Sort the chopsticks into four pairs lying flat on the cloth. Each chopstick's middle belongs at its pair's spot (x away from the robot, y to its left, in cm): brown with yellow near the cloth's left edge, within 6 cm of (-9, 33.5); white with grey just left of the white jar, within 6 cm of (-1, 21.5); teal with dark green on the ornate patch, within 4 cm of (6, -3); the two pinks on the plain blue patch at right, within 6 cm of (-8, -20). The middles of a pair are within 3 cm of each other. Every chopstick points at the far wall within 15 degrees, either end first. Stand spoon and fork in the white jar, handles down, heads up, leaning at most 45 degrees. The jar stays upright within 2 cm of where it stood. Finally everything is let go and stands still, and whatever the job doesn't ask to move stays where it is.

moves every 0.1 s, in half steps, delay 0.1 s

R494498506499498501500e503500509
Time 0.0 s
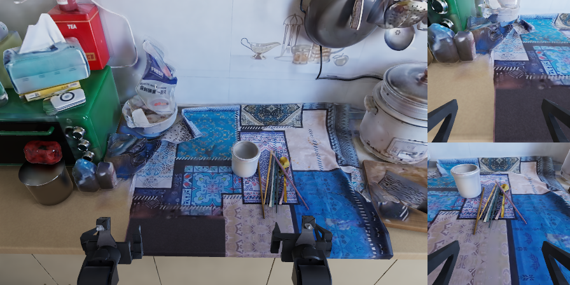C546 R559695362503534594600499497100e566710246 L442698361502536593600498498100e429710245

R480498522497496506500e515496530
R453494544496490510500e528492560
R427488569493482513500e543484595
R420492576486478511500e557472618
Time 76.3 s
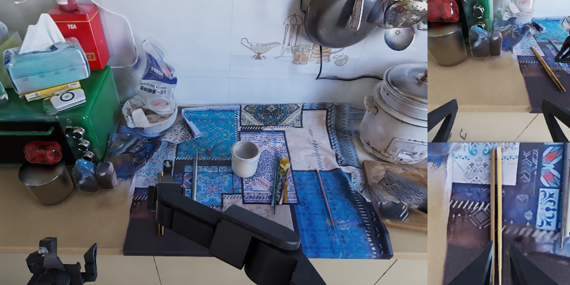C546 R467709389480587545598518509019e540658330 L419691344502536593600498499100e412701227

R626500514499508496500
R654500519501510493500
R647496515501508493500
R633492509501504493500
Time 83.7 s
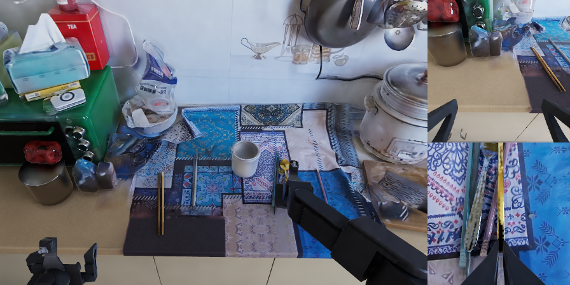C546 R563719398505590544599500488005e599654315 L419691344502536593600498499100e412701227

R541430482503494500495
R564458434499488499495
R580476410499486499496
R561502414497488500496
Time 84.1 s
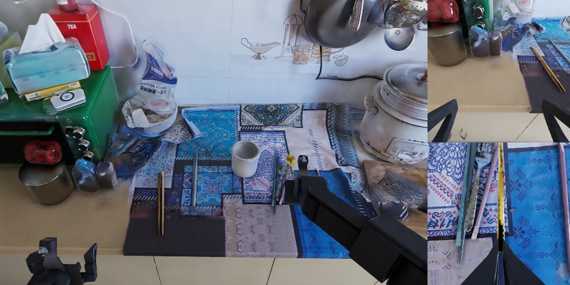C546 R571711392503590544600500493005e607649310 L419691344502536593600498499100e412701227

R536524428496490501495
R510518468499494501496
R499512490
R501504501
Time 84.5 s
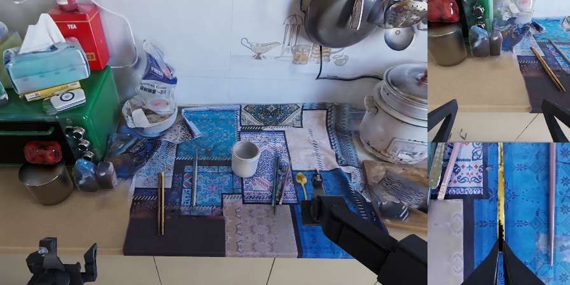C546 R577717381501591541600500498005e616649301 L419691344502536593600498499100e412701227

R503504500
R504500501
R504498504
R504496504
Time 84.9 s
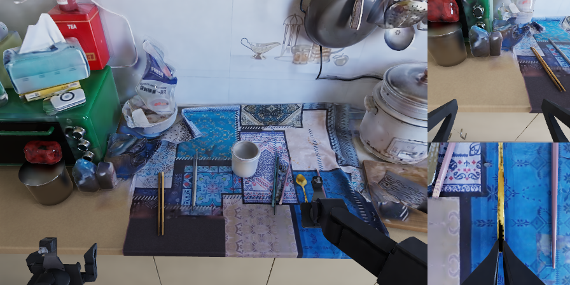C546 R578718380501591541600500498005e616650300 L419691344502536593600498499100e412701227

R503498503
R500498503
R500498503
R499496504501498501516
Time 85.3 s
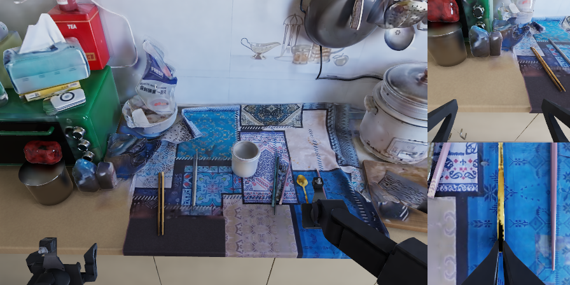C546 R579719380501591541600499498005e616650300 L419691344502536593600498499100e412701227

R497494503501498501516
R499494504500500500513
R500492503
R497490506
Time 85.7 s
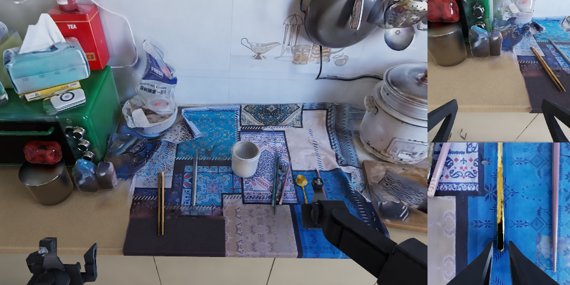C546 R579720380501591541600500499019e616650300 L419691344502536593600498499100e412701227

R497490506
R497490506
R497494503
R497494503
R497494503
R499494504
R497494503
R497496503
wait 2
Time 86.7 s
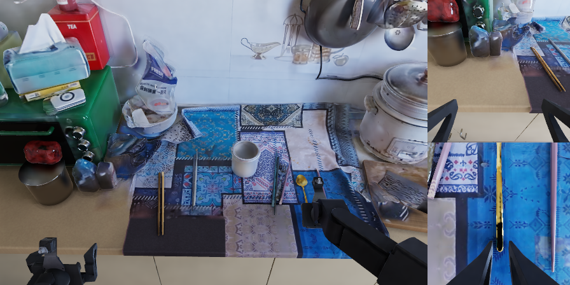C546 R579719381501591541600500498019e616650300 L419691344502536593600498499100e412701227

hold
R497488506
R499478510
R498454524503500500495
R500440531503500500495
R495450541503504500500
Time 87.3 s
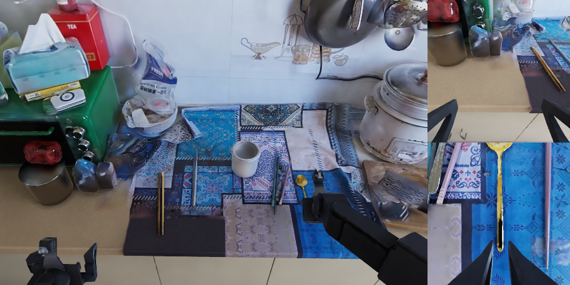C546 R579714383501591541600500498016e616648302 L419691344502536593600498499100e412701227

R491470545506508500500
R480492571506516500500
R478498592506522497500
R472496617509526497500
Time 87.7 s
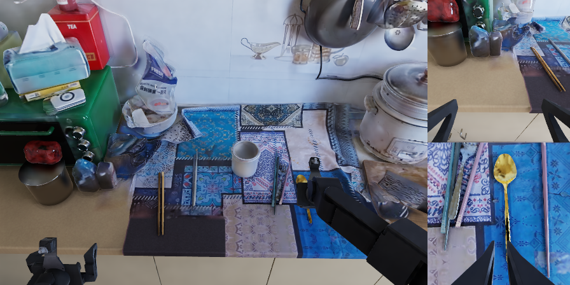C546 R574709393503590543600500492014e609646309 L419691344502536593600498499100e412701227

R471498624510530496500
R477516605507528496500
R480524588506524497500
R494534551500516497500
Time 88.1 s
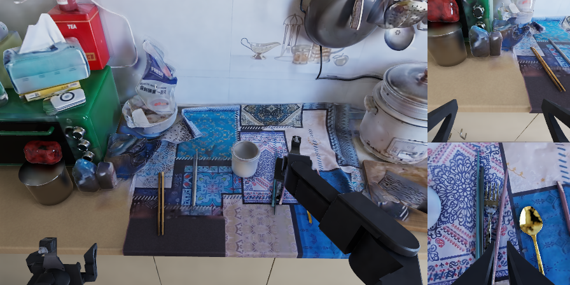C546 R564709415510587548598501478014e589647324 L419691344502536593600498499100e412701227

R503536525497512497500
R513526510499508499500
R511518506499506499500
R508510503
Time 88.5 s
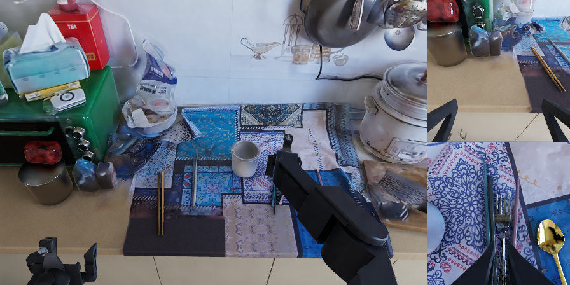C546 R561713420513587547597500474014e578648329 L419691344502536593600498499100e412701227

R506508500
R506504500
R508504500
R508504500
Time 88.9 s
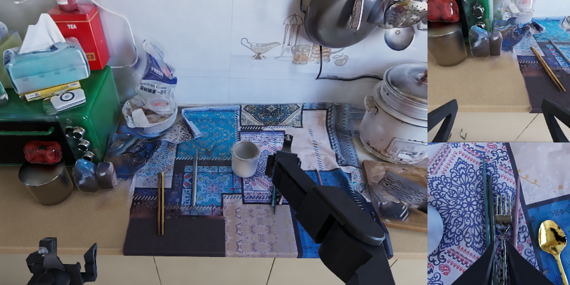C546 R561714421513587547596500473014e577648330 L419691344502536593600498499100e412701227

R508504500
R507504499
R504504499
hold
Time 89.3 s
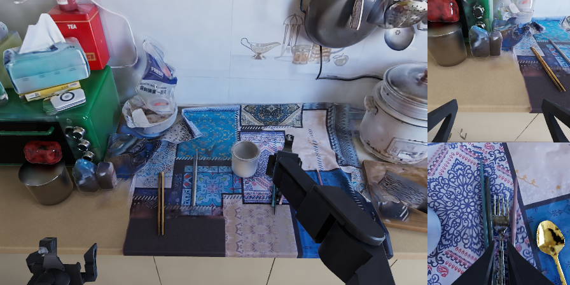C546 R562714421514587547596500473014e577648329 L419691344502536593600498499100e412701227

R501504499
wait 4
R499506499
R500512497
R500512497
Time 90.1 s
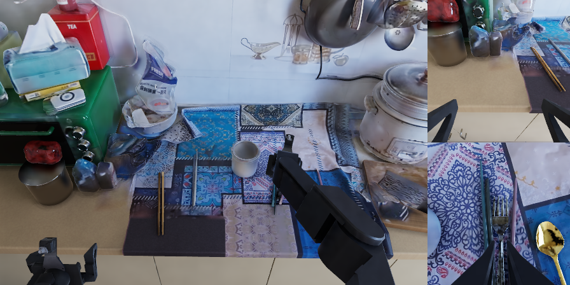C546 R562714421514587548596500473014e577648330 L419691344502536593600498499100e412701227

R501520496
R500524494
R500526492
R501522490
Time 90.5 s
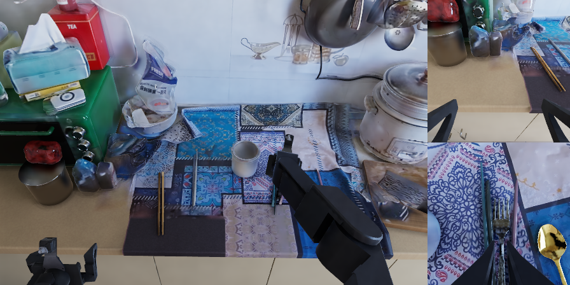C546 R562715422514586548596500473014e576649330 L419691344502536593600498499100e412701227

R503516492
R501512493
R501512493
R501512493
R500512494
R500512494
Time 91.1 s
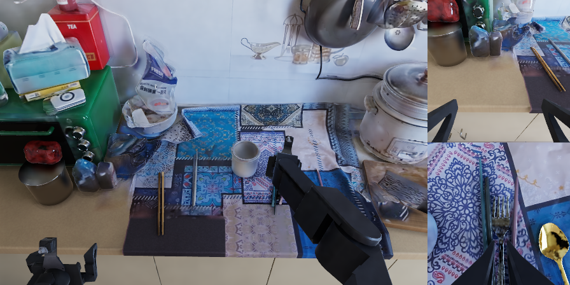C546 R562716421514587548596499473014e576649330 L419691344502536593600498499100e412701227

R500510497
R499510499
R499510499
R497512497
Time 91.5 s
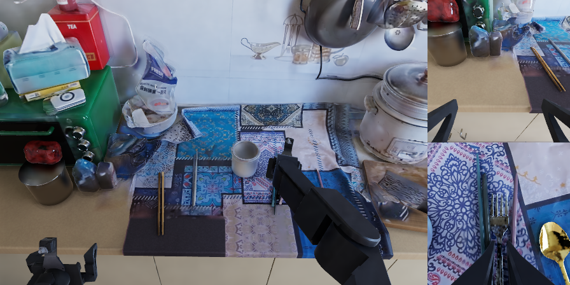C546 R562718421514587548596499473014e575650330 L419691344502536593600498499100e412701227

R499512499
R499510499
R499506499
R499504499
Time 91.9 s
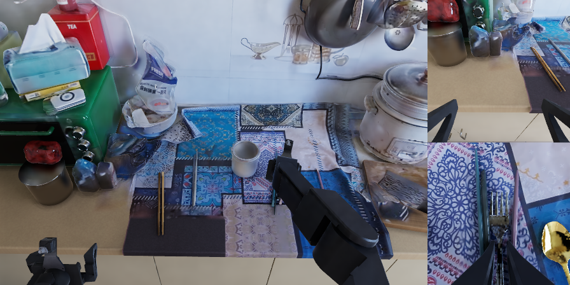C546 R562719421514587548596499473014e575651330 L419691344502536593600498499100e412701227

R497504500
hold
hold
R499500499500498500485
